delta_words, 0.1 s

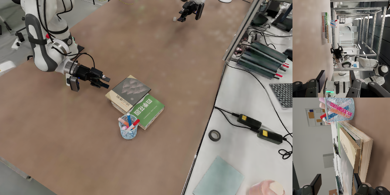R -155 743 614, 94 21 -28, -18 97 13, 65. L 283 667 1191, -60 0 -80, 0 -100 0, 51. Camera 848, 5 81 58, 100 -7 0

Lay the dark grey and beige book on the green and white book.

R left 6 up 5 away 6 tipaway 2 ccw 1 tipleft 1 close 1 L right 0 tipaway 0 close 1
